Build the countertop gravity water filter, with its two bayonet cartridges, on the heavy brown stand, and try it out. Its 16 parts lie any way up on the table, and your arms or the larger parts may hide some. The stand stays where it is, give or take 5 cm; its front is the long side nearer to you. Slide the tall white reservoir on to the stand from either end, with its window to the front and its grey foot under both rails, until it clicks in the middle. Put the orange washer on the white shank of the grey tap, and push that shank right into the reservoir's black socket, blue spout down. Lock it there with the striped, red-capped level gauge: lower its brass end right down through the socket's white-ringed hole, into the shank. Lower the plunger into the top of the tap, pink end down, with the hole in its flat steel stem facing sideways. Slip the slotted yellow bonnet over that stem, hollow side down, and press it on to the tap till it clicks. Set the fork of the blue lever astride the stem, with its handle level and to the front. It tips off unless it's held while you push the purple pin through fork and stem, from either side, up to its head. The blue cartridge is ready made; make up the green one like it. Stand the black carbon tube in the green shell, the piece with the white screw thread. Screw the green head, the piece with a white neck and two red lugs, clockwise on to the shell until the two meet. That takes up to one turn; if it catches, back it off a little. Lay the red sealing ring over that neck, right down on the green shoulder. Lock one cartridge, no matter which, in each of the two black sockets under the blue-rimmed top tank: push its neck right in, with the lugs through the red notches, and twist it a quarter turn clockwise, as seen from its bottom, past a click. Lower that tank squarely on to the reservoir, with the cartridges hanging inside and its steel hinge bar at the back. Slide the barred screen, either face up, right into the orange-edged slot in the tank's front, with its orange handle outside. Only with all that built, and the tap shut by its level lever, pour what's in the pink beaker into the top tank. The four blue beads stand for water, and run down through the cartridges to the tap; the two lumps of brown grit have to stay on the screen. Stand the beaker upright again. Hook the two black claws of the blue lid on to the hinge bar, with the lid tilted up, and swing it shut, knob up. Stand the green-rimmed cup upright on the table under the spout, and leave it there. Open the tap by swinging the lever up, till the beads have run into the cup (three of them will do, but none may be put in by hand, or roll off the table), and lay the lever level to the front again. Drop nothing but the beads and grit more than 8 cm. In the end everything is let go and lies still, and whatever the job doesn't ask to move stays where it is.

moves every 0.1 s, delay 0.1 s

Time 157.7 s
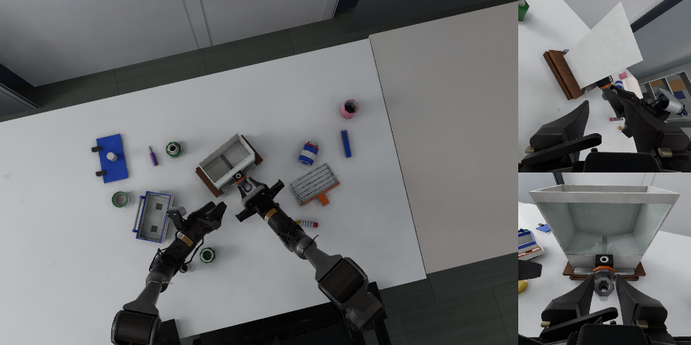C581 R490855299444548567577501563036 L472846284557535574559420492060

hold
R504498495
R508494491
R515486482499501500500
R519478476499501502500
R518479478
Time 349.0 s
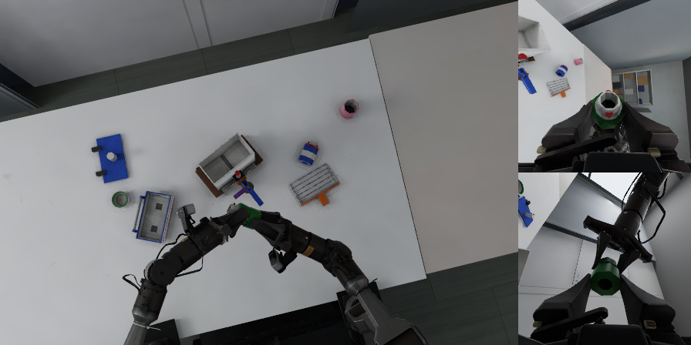C581 R496780270412473539513407465047 L492779273577528558534406500045

R498496499456484521490
R499495500476491513490
R499495500490496507490
R499495500495498504490
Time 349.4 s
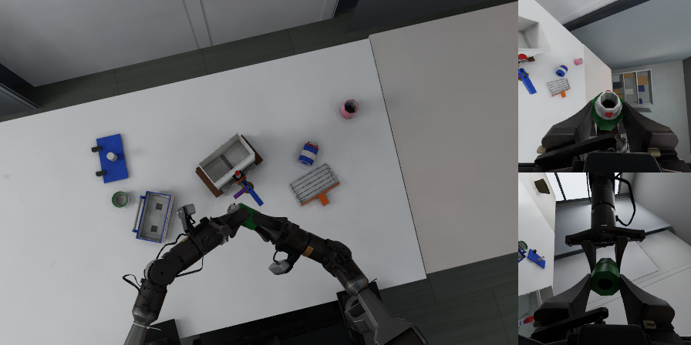C581 R496781269412473539533406510047 L492779273577528558534406500045

R499496500496498504490
R499496501496498504490
R499496501496498504490
R499495500496498504490
R499496501496498504490
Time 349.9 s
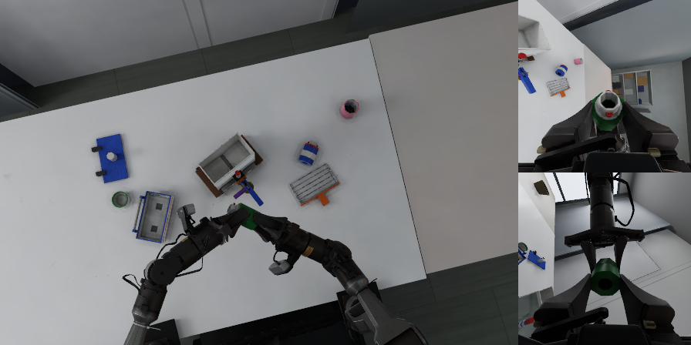C581 R496780269412472538534407511046 L492778273577528558533406501045

R499497501497499503490
R499497501497499503490
R499497501497499503490
R499497501497499503490
R499497501497499503490
R499497501477492512490
R499497501457485520490
R500497501463487518490
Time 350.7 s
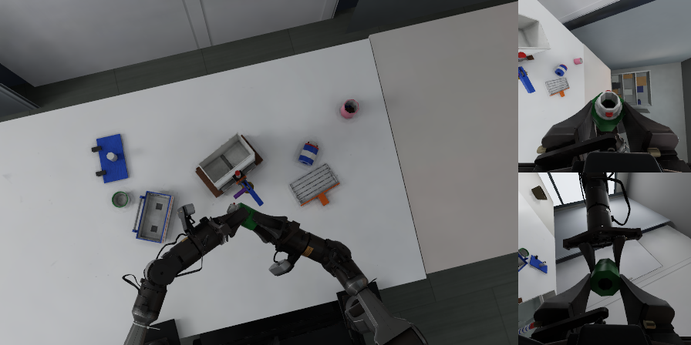C581 R496780269412472538539411523046 L492778273577527558532405501045

R500498501478492510490
R500498501492497504490
R500499501496499502490
hold
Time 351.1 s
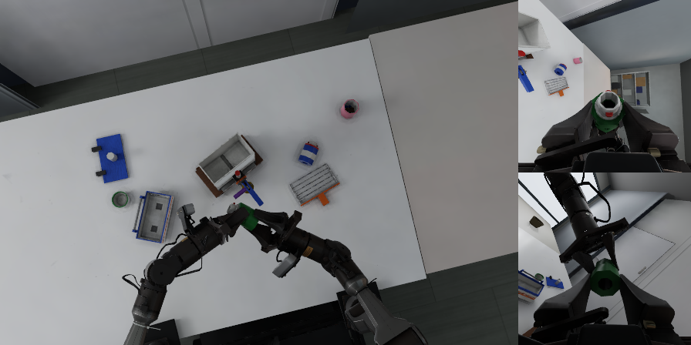C581 R495780269412471538545425547046 L492778273577527558532405502045

hold
hold
hold
hold
